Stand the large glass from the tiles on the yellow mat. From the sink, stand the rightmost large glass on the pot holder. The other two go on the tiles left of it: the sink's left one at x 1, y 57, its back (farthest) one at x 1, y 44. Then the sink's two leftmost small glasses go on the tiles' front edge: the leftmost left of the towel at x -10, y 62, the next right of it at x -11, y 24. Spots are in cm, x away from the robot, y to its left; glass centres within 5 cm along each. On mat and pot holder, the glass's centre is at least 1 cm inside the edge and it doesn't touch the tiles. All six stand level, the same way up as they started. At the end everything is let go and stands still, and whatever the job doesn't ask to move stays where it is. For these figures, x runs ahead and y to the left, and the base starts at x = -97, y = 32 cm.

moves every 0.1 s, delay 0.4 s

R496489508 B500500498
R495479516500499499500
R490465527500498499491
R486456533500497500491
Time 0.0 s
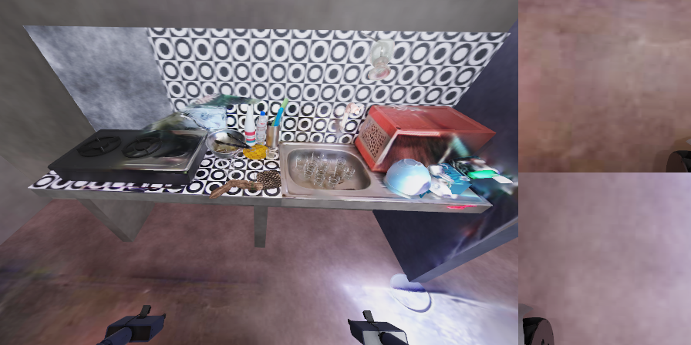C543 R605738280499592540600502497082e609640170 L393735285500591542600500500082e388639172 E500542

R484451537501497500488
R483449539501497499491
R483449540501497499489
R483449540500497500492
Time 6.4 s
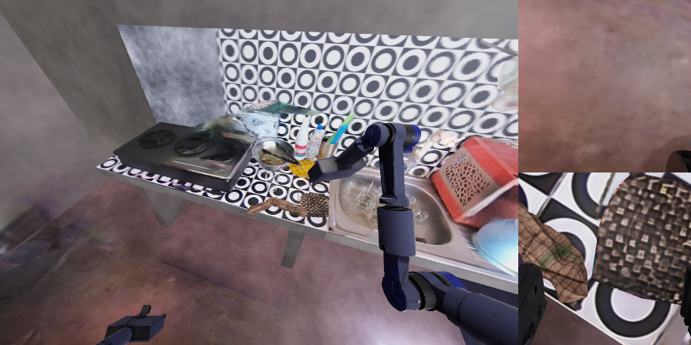C542 R556618368489591540597501525041e581611278 L392733284499591542600500501082e389638171 E500542

B517498522
B517499522
B517499521
B518499521
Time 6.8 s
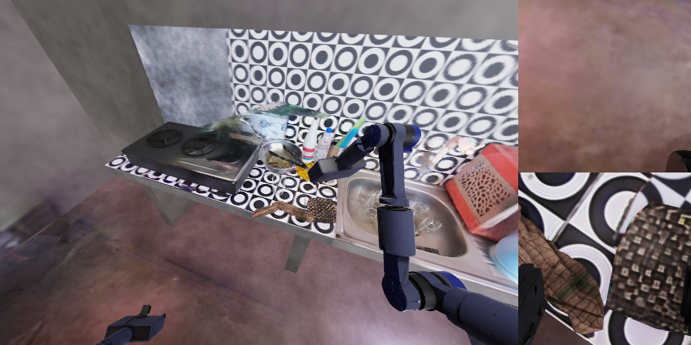C542 R557619370489591540597501526041e582613281 L393734286499591542600500502082e391639172 E500542

B518498521
B518498521
B518498522
B518498522
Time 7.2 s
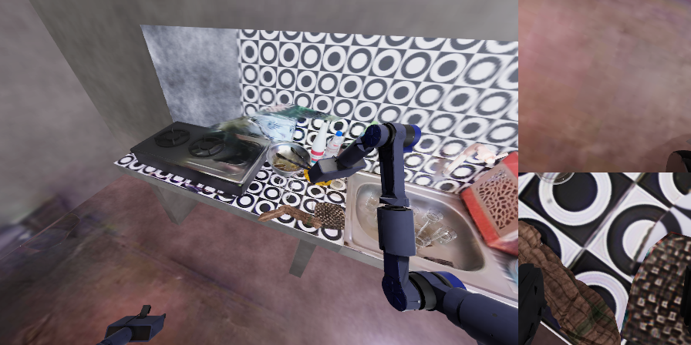C542 R556617370489591540597501526041e582611280 L392733285499591542600500502082e390638172 E500542

B518498522
B518498521
B517498521
B517498521
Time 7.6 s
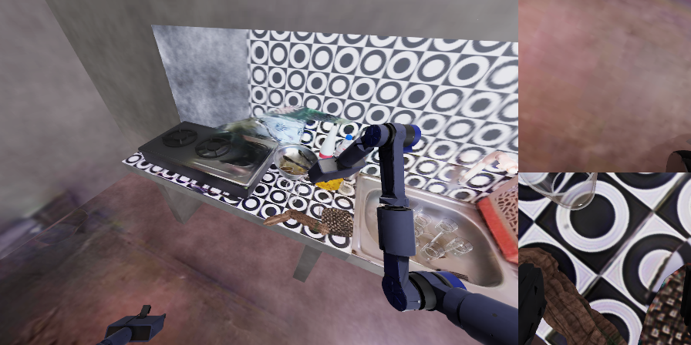C543 R557619368489591540597501526041e583613278 L394734283499591542600500502082e391639170 E500542

B517498521
B518498522
B518498522
B518498522
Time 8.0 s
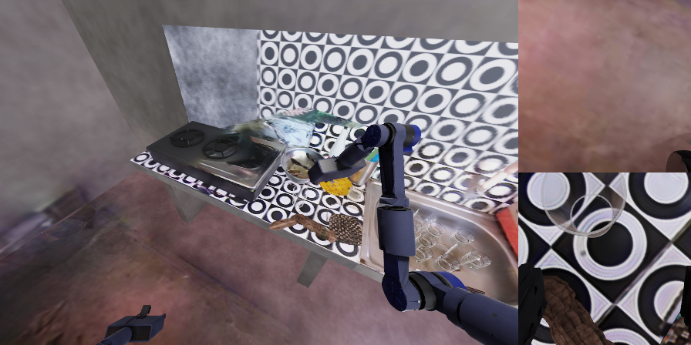C543 R559618366489591540597501525041e585612277 L396734282499591542600500502082e393638169 E500542

B518498521
B513499516
B509500510
B504500505
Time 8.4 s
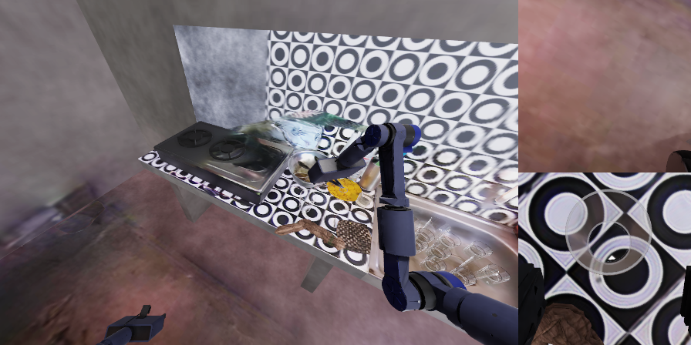C542 R556619369489591540597501525041e582613279 L392734285499591542600500502082e389639172 E500542

hold
hold
hold
hold
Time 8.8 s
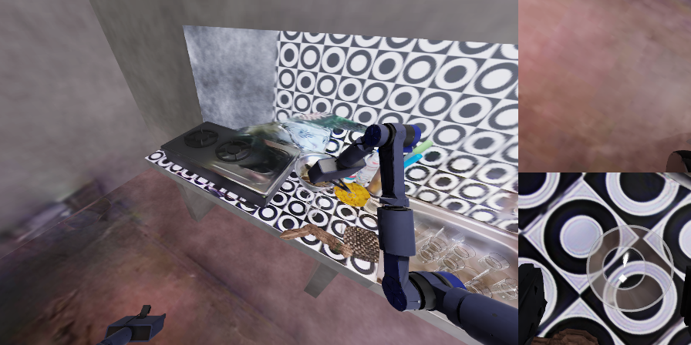C542 R557618364489591540597501525041e582612274 L393734281499591542600500501082e389639168 E500542

E294507
E294507
E336503
E406501
E472501
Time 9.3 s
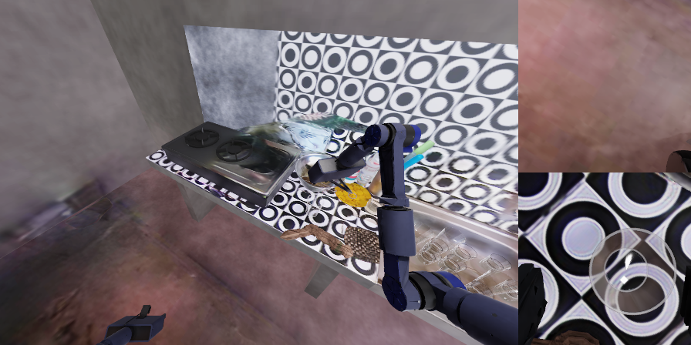C542 R559617368489591540597501526041e585611278 L396733283499591542600500502082e393638170 E490542

hold
hold
R503509501500500500509
R506518501500500500509
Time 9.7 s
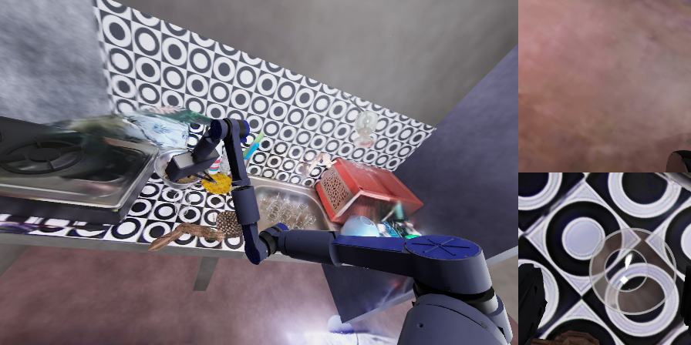C535 R466619376467591525562501579041e541613319 L387735210474591533579500562082e452639118 E459543

R509531501500501500518
R511539501501501500514
R510541502500501499523
R507539503500501500518
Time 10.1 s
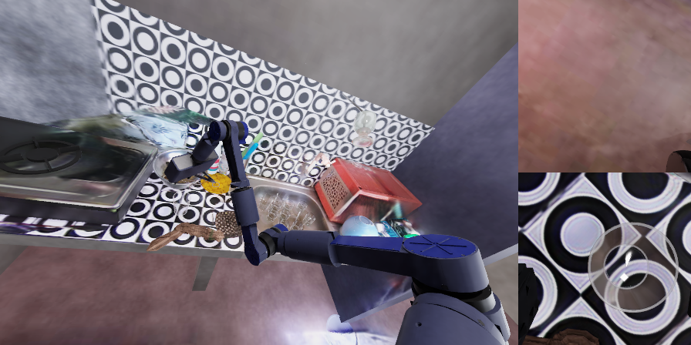C535 R467623375468591525561500579049e543616318 L387735209474591533578500562082e453639117 E459543

R502529503500500500509
R499520503
R498509502
R500502500
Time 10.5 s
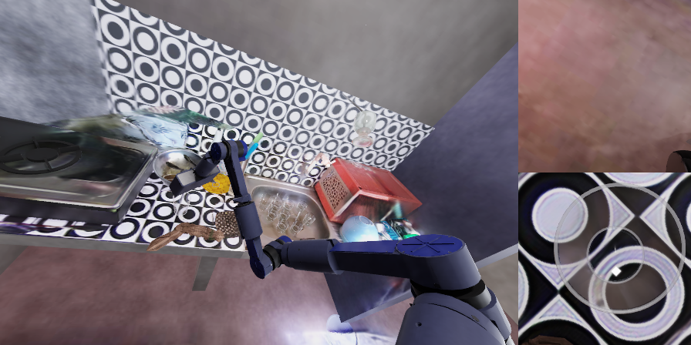C535 R470639376468591526563500578081e548623314 L387735209474591533578500562082e453639117 E459543

hold
hold
hold
R497507503
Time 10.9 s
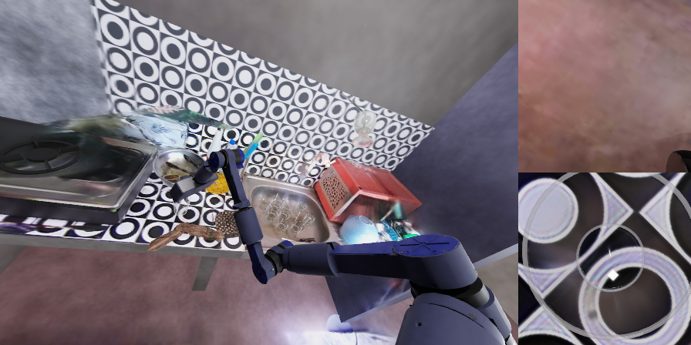C535 R470644377468591526562500578082e551625313 L387735209474591533578500562082e453639117 E459543

R494514505
R493517505
R494517504
R495515504
R495514504
R497508503500501500475
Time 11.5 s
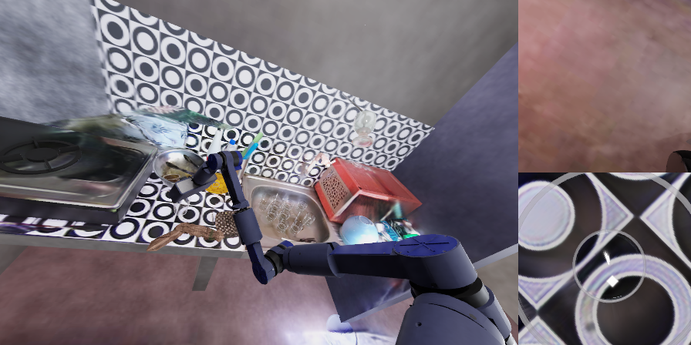C535 R468648379468591526563500578082e551625313 L387735209474591533578500562082e453639117 E459543

R499502501500501500475
R500500500500500500486
R500500500500500500488
R499500500500500500488
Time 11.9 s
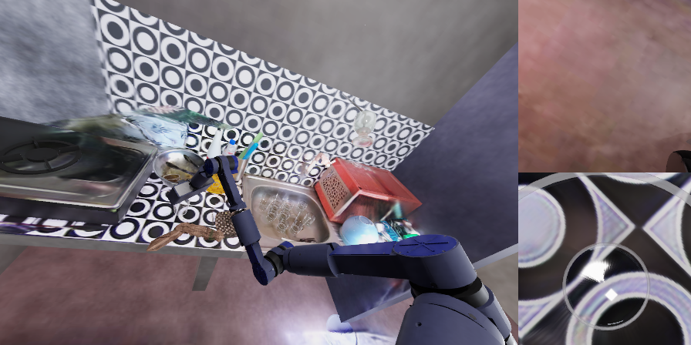C535 R467654381468591526563500578071e551626312 L387735209474591533578500562082e453639117 E459543

R500500500500500500488
R500489500
R500478500
R500466500
R499457500
R499460500
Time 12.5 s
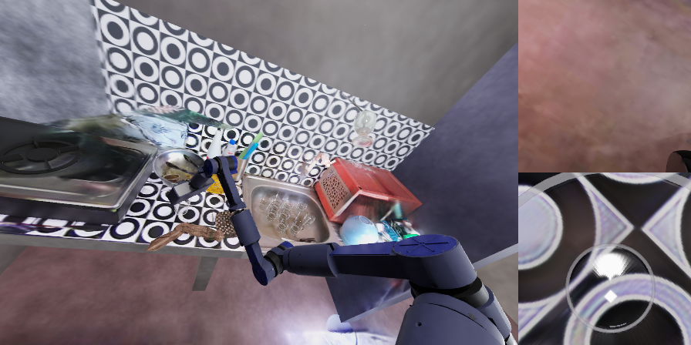C535 R467653380469591525563500578070e550625313 L387735209474591533578500562082e453639117 E459543

R499467500
R500483500
R500495500
hold
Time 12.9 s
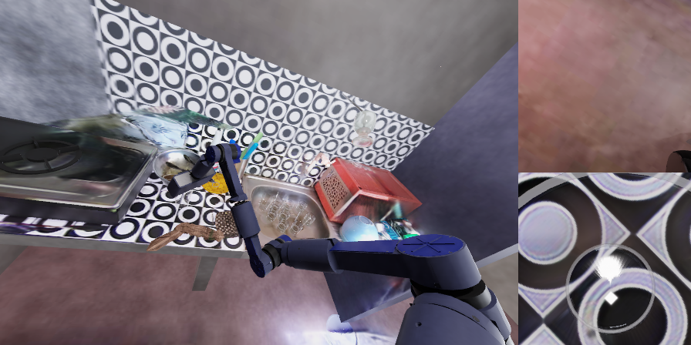C535 R467638380469591526563500578070e547621316 L387735209474591533578500562082e453639117 E459543

hold
R500485500500502500490
R500470500500504500490
R509462517500507501490
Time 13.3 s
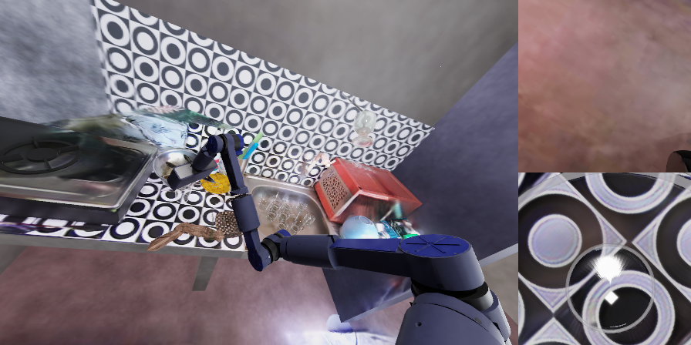C535 R467633380468591526563500578070e544617318 L387735209474591533578500562082e453639117 E459543

R519463532500509500490
R528477545501509500490
R533491552501508500490
R536498556500508500490
R536499556500508500490
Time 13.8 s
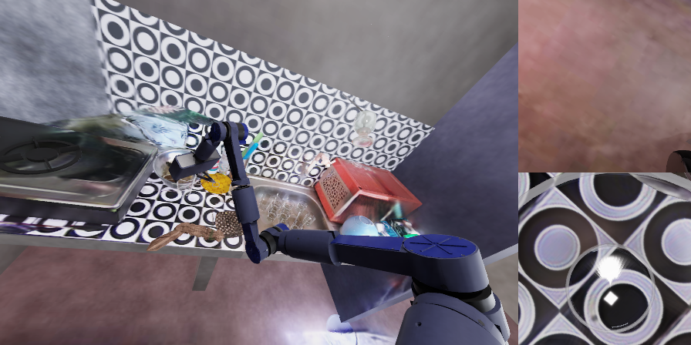C535 R470620386470591528570500572070e542612323 L387735209474591533578500562082e453639117 E459544

R536499556500508500490
R536498556500509500490
R534504554500509500490
R533511552501509500490
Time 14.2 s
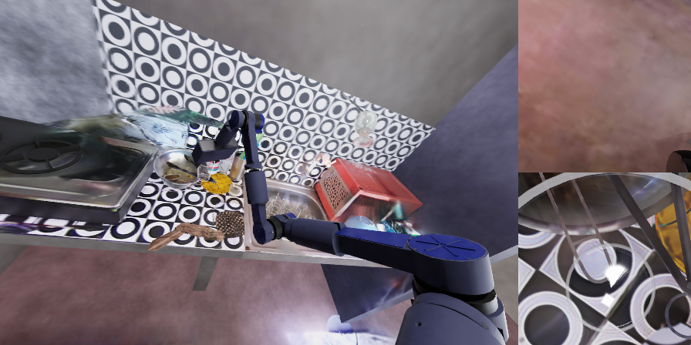C535 R484618409475591532578500563070e546606334 L387735209474591533578500562082e453639117 E459543

R524533537501506500490
R514552521
R507558508
R502555502
